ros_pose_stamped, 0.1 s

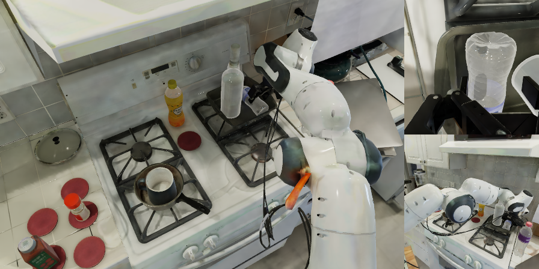R 804 -114 75, 16 29 -95, -32 92 23, 66. Camera -4 260 959, 60 -11 -79, -18 -98 0
pose: {position: {x: 0.8043, y: -0.1140, z: 0.0745}, orientation: {x: -0.153, y: 0.974, z: 0.131, w: 0.101}}
gripper: {position: 0.0661}

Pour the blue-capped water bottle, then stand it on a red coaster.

pose: {position: {x: 0.8138, y: -0.1117, z: 0.0645}, orientation: {x: -0.150, y: 0.975, z: 0.121, w: 0.110}}
gripper: {position: 0.0663}
